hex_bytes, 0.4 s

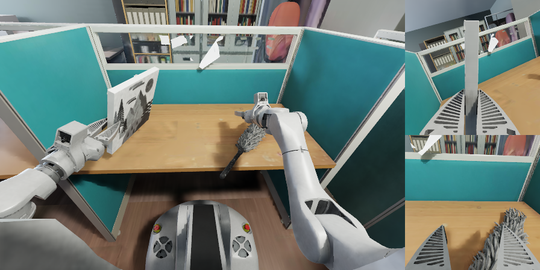R 247 436 744, 0 45 89, 100 -3 1, 119. L -317 341 491, 16 9 98, 92 35 -18, 26. Base. Camera 561, 1 62 78, 100 -2 0

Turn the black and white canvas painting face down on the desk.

80080080080080080001B7568A08D17F17EAD5EFFF800800800
